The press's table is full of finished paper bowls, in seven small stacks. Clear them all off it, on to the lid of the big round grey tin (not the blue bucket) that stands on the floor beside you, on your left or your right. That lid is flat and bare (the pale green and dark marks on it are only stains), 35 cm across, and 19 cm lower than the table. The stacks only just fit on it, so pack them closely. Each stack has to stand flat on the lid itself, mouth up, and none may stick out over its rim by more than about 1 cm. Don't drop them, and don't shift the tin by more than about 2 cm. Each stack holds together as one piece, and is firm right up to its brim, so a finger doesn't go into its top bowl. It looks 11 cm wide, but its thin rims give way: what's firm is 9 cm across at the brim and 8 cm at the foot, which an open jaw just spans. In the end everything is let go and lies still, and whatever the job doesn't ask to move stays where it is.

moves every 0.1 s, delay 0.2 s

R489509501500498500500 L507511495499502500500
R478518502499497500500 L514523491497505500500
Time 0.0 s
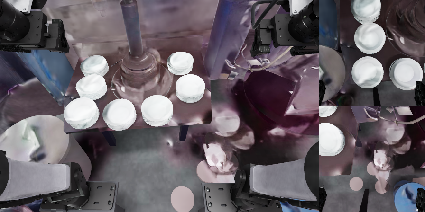C554 R567570340500590544600501498094 L431566341501587549600500497094

R460532507499495500500 L525540483496508500500
R450535513502495499500 L535546480497512501500
R446537526505496499500 L541553477498513502500
R447537538507498499500 L541555479498513502500
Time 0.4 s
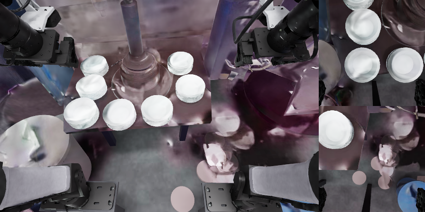C554 R558580340495593537600502507094 L436577336505591541600499491094

R452536554507501500500 L539554482498511501500
R455539566506502500500 L536552486499509501500
R461536577506502500500 L529540491501506501500
R465531582507502500500 L524529495502503500500
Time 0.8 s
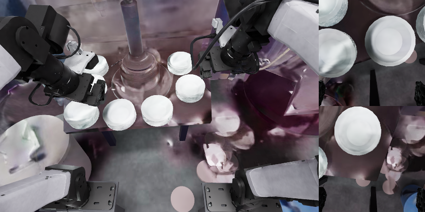C554 R539595347493593535599501516094 L450599326510595530596499472094

R471517587509502501500 L513511503504499499500
R475506591511502501500 L507501506505498499500
R482498576510502501500 L502496506504497499500
R487497560508501501500 L502497503503498499500
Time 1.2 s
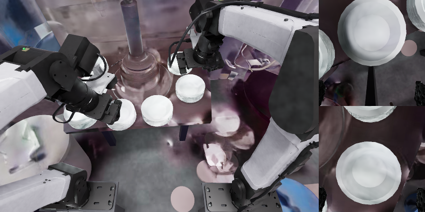C554 R528611369494594532599501517094 L457609323511596527594499465094

R494495535505501500500 L501497502502498499500
R498493520504501500500 L501498501
R500493510503501500500 L501498501
R500494508503501499500 L501498500
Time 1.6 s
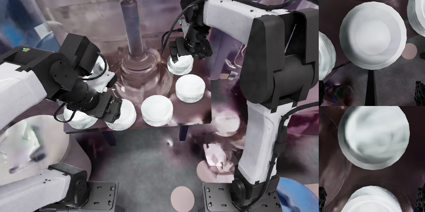C554 R524612386493593537599501517094 L457609324511595529594500466094

R500494508503501499500 L501498500
R500494508 L501498500
R501494508503501500500 L501498500
R501494508503501500500 L501498500
R501494508 L501498500
R500494507
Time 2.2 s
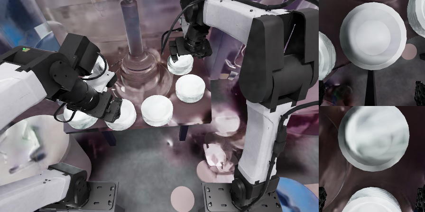C554 R524612386493593537599501517094 L457609324511595529594500467094

R500494507
R500494507
R500494507
R499507511 L501514501
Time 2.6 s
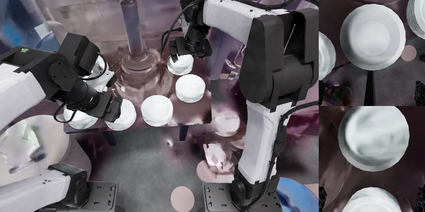C554 R524612386493593537599501517094 L457608324511595530595500467094

R499521514 L502528502
R500540516 L502543503
R501557514 L504548506
R501561514 L506545514503500499500
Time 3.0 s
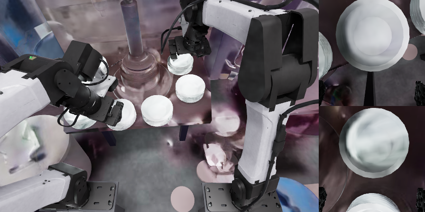C554 R523613389492591540599501517094 L457615323510595528595500467094

R501557518 L509542521504500499500
R499538526 L512526531505500499500
R498523529 L513513537506500498500
R497510532 L514503540506500498500
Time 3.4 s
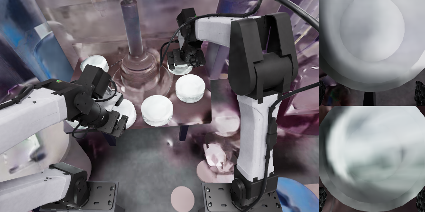C554 R522630393493592538599501516094 L458631323509596526594500467094

R496500534 L513498540505500498500
R497501529 L513494540505500498500
R499507521 L513493539505500498500
R502513506494500498500 L509494528504500499500
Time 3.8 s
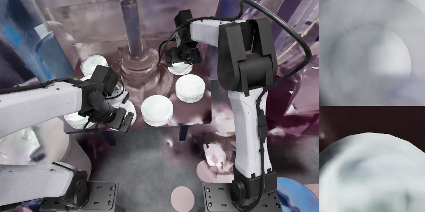C554 R520633405492590543599502516094 L461636331509596527594500467094

R504514495493499497500 L506494519503500499500
R506513489493499497493 L503494512502500499493
R505510490494499498493 L503494510502500499493
R505494490495499498486 L502484509502500500486
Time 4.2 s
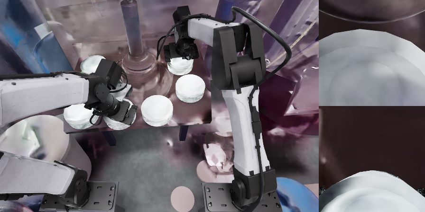C554 R519633410492590544599502515091 L463635337510595529594500467092

R505480488495499498486 L502473509502500500486
R506458481495499498486 L502455507502500500486
R507439476497499498493 L501442504501500499493
R513439453498499499493 L496437499500500500493
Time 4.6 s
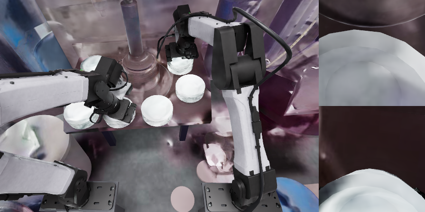C554 R520631409492591541599501515085 L463633338510595530594500467087

R518439433499499499493 L492441494497500501493
R521446419 L487455490495500501490
R521455421 L485465489494501501490
R516471437 L487480489495501501490
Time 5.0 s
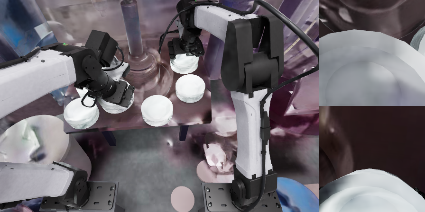C554 R523620396494593537599501515085 L464614341512593535595500467087

R512482452503499500490 L491487492496502501490
R506489475504499500490 L497491494497503500490
R503492488503499500490 L498491497498503500490
R501491497504499500490 L499490500
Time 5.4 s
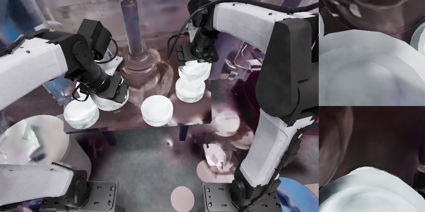C554 R529611376494593536599501515085 L461609339509594532595501469087

R501491499504499500490 L499490501
R501491498504499500490 L499490501
R502491498504499500490 L499490501
R502491497503499500490 L499490501
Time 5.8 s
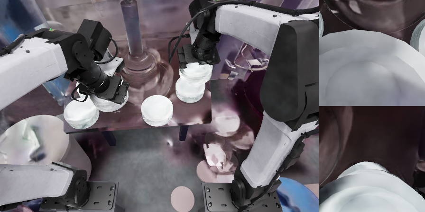C554 R529611374494593537599501515085 L460609338509595530595501469087

R502492497503499500490 L499490502
R501492497503499500490 L499490502
R501492496503499500490 L499490502
R501492496503499500490 L500490502
R501492497503499500490 L499490502
R501492497503499500490 L500492502
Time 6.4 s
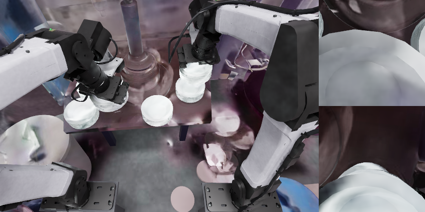C554 R529611375494593537599501515085 L460609338509595530595501468087

R501492496503499500490 L500495500
R501492497503499500490 L500495500
R501492497503499500490 L500495500
R501492496503499500490 L500495500
R501492497503499500490 L500495500
R501492497503499500490 L500495500
R501492497503499500490 L500495500
R501492496503499500490 L501495501
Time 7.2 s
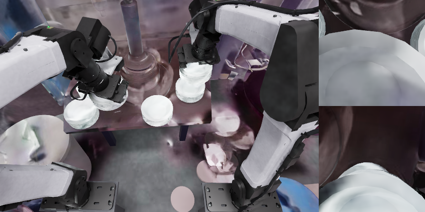C554 R529611375494593537599501515085 L460608339509595531595502468087

R501492497503499500490 L501497500
R501492497
R501491497
R501491497
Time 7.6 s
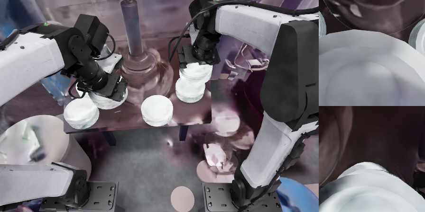C554 R529611374494593537599501515085 L460607339510595531594501467087

R501491497
R499491484503498500490 L487500499500494499490
R497490471503496500490 L473499499500488500490
R484489455502491500490 L452498495500479500490
R469489446503486500490 L439499490500473500490
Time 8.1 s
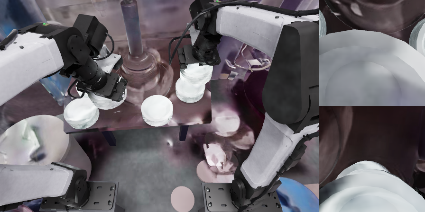C554 R529611372494593537599501515085 L458607339510595531595500470087

R449492447502480500490 L428504484499468500490
R438496451501478500490 L424511479497466500490
R430498464500477500490 L425519474496465500490
R427502470499478499490 L427522473496465499490
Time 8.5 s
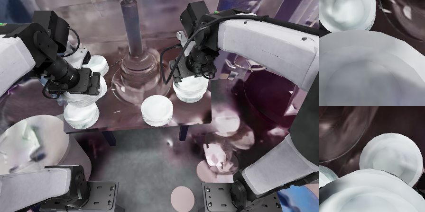C554 R515607354485591538594501534085 L433604338498594535600500505087

R425502479499479499490 L428525474497466499490
R421501488499479499490 L427525478499467500490
R419501493499479499490 L425529488500470500490
R419501492499478499490 L423533495500473500490
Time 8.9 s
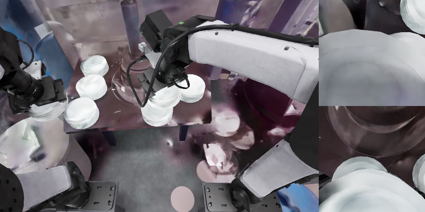C554 R493607345477591534583500556085 L411608329487595529591500540087

R424509489498478498490 L421534504501477501490
R429517486497478498490 L419530511503480503490
R455537487496485497490 L415524520504483505490
R477552489495490497490 L411520525505484507490
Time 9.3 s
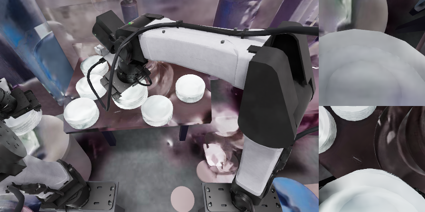C554 R466606345468590531569499573085 L388619323483597519574500567087

R492557493496495498490 L416520525505486507490
R494558496497497499490 L422522522503487506490
R493550499498497501490 L437519518502489504490
R491541501499498502490 L449515515502490504490
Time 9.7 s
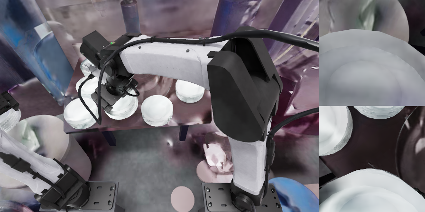C554 R460620341470592526562498578085 L360627329478596518562499578087

R491533501499498502490 L470510508501493503490
R491530500499498502490 L484507504501494502490
R494525499498498501490 L492506501500495502490
R496521497497498500490 L493506501500495502490
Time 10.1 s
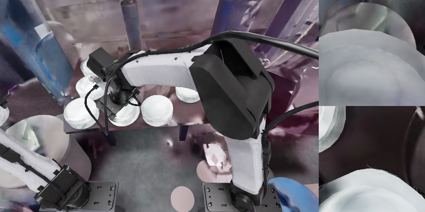C554 R459628342469591527562498579085 L349630333476595519559499581087

R496516496497498500490 L493506501500496502490
R497515496497498500490 L493506501500496502490
R498516495497498500490 L493506500500496502490
R499516495496498499490 L493506501500496502490
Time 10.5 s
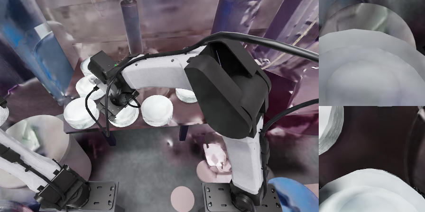C554 R458630343468591527562498579085 L349630333476595519558499581087

R499516494496498499490 L493507500500496502490
R499515494496498499490 L493506500500496502490
R499515494496498499490 L493507500500496502490
R499515494496498499490 L494507500500496501490
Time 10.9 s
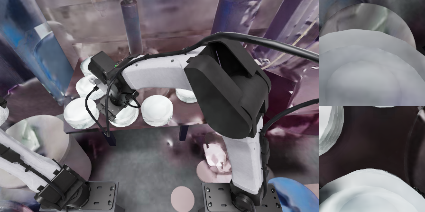C554 R458630343468591528562498579085 L349630333475595519558499581087

R499515494496498499490 L494507500500496501490
R499514495497498499490 L494507500499496501490
R500511496498498499490 L494507500499496501490
R500505498 L494507500500496501490
R499503498 L494507500500496501490
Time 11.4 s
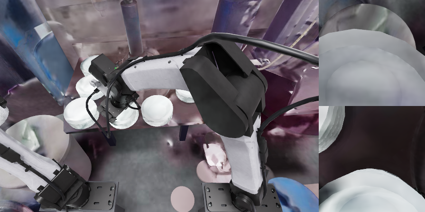C554 R458633342468591525561500579085 L349630333475595519558499581087

R500503498 L494507500499496501490
R500503499 L494507500499496501490
R500503499 L494507500499496501490
R500503498 L494507500499496501490
R500503499 L494507500499496501490
R500503499 L495506500500497501490
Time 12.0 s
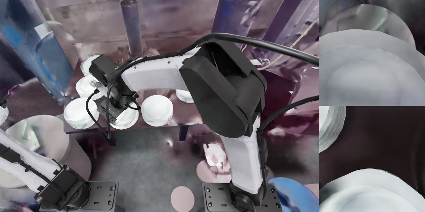C554 R458633342468591525560500580085 L349630333475595519558499581087

R500503499 L496504500
R500503498 L497501501
R500503499 L498501500
R500503499 L498501499
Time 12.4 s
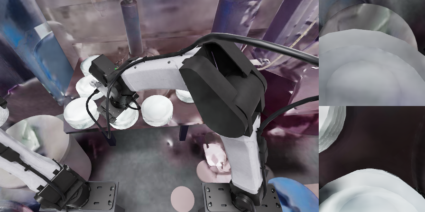C554 R458633342468591525560500580085 L348631333475595518556499583087

R500503499 L499501499
R500503499 L499501499
R500503499 L499501499
R500503499 L499501499
R500503499
R501503499 L499501499
R501503499
R501503499
R501503499 L500502499
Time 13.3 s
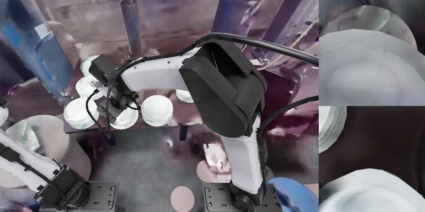C554 R458633342467591525560500580085 L347631333474595518556499583087

R501503499 L501502499
R501503499 L501502499
R501502499 L502502499
R501502499 L502502499
